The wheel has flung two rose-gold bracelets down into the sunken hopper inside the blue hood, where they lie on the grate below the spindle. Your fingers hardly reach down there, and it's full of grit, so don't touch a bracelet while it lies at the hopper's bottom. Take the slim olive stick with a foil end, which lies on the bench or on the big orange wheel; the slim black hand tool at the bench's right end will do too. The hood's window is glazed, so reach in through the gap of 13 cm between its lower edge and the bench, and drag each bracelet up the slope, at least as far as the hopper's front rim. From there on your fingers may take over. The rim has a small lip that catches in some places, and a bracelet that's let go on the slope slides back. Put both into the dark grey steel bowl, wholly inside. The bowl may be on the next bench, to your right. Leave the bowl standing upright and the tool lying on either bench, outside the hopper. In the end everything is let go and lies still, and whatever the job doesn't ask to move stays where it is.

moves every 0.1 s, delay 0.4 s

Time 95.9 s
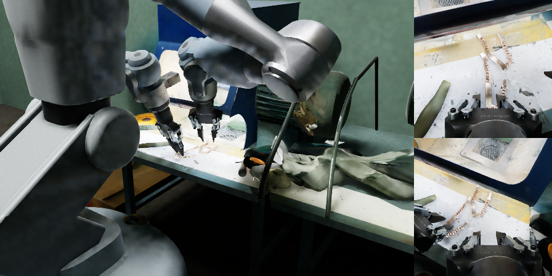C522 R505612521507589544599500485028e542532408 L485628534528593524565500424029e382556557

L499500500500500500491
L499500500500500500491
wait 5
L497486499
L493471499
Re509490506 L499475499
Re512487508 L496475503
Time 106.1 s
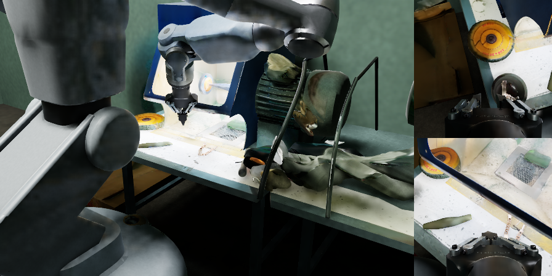C522 R486605537500588547600499502000e555521444 L411600577528593522565499424028e312484545

R509514495500502500505e502494498 L481495516
R512515497501502500506e502494497 L476493518501500500500
R511512497500502500505 L479495518
R510511498500502500508 L482496514e500484494
R508512498500502500507 L483494514501499500500e501481494
R510513496500502500505 L478495516
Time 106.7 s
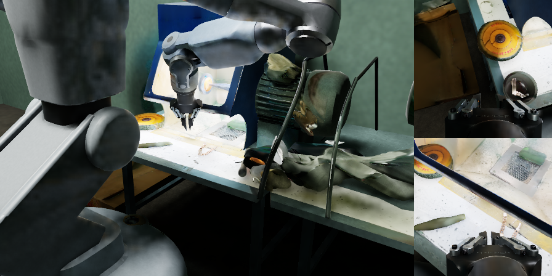C522 R490610537501587549600500498010e555520442 L403597583529593522564499423028e309479538

R505508497 L488498509
R505508497499501500508 L490498508
R504507498500501500508e501498501 L491497507
R504507498500502500505 L489497509
R504505499 L491498508e504488501
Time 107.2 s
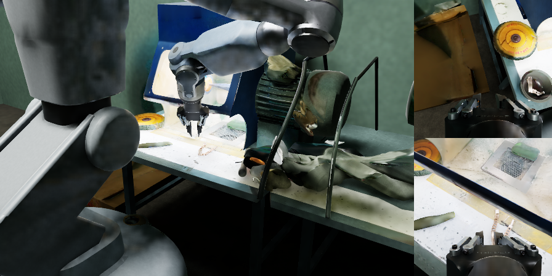C522 R495615537503587550600499495020e555520440 L394594590528593524565500424028e308472533

R503504500 L493499506e504487503
R502504499 L493500504
R502504499 L494499503
R503504498 L494498505
R503504498500501501500 L495499505
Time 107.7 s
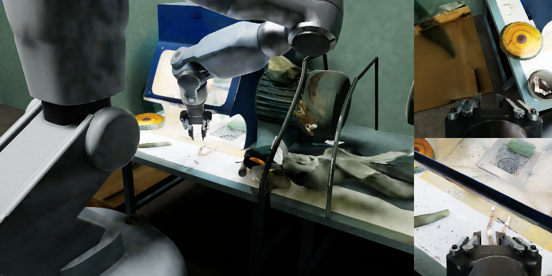C522 R497617537504587550600499493027e555519440 L390593593528593525565500424028e308469532

R502504498 L496499504e504491502
R500503498 L498500502e504492503
R499502499
R499502499
R500502499
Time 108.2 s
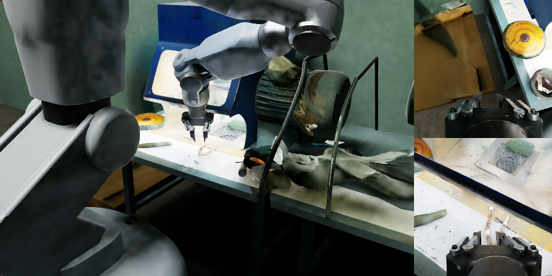C522 R498618537504587550600500493027e555519439 L388592595528593525565500424028e309467532

R499501499
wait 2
R500508499500499500500
R500514499500498500500
R501516498500498500500
R501508500
R501507500
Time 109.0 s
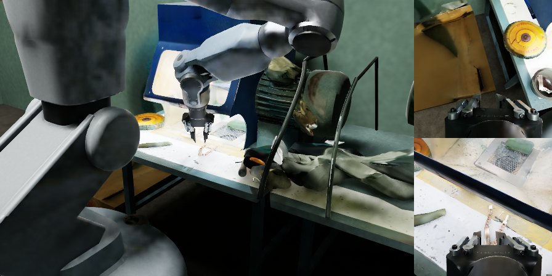C522 R498619537504586550600500493027e555519439 L387592595528593525565500424028e310465533

R500507502
R501508501499499499500
R501506501
R501505502
R501505502
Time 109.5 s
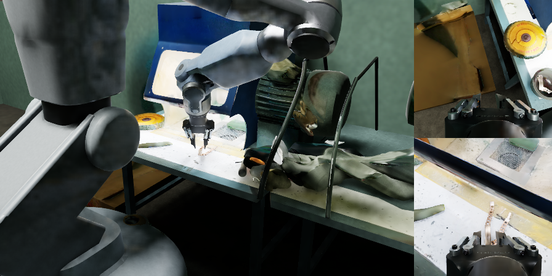C522 R498624537502586551600500495027e555521440 L387592595528593525565500424028e310465533

R500505502
R500504502
R500502501
R501502499e499502496
R501502499500500500472e499502495
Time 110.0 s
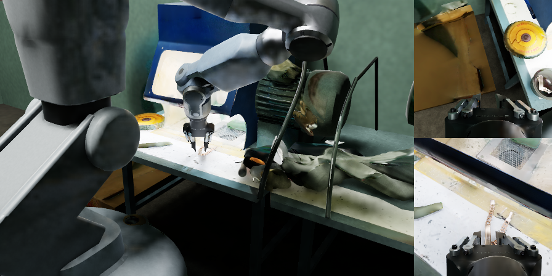C522 R499627537503587550600499496027e554522441 L387592595528593525565500424028e310465533

R501502498500500501472
R503502498500500500483
R503501499500500499490
R502501499499500500490
R502501499499500500490
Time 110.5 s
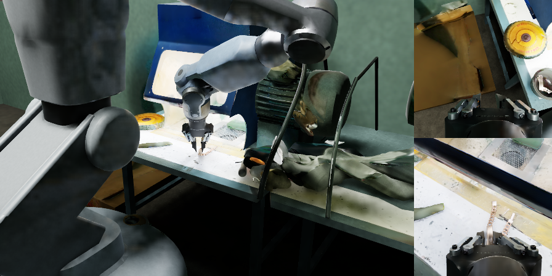C522 R498628538502586551600500496013e554523441 L387592595528593525565500424028e310465533

hold
hold
hold
hold
hold
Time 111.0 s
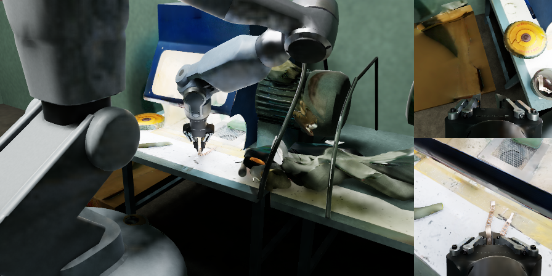C522 R498628538502586550600500496010e554523441 L387592595528593525565500424028e310465533

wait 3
R500495498
R500488496
R498478491
R496470488
R487466492501498501490
R479464499501496501490
R470462507501494501490
R466463511500493500490
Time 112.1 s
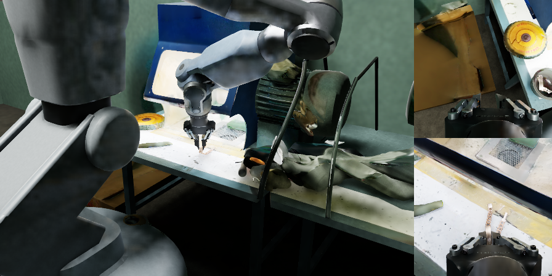C522 R499623534503587549600499496010e555520439 L387592595528593525565500424028e310465533

R460464517501493500490
R459466518501493501490
R461473518501493501490
R467479520501494500490
R476486515501496501490e497494533
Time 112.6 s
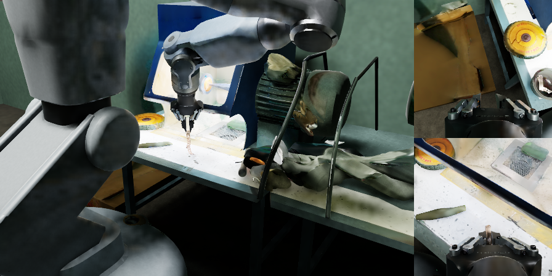C522 R488608533500588547600499503010e556518442 L387592595528593525565500424028e310465533

R477488517502497500490e496492535
R473490518501496500490
R474491516501496501490
R477492518501497500490
R472493520501496500490e487492540
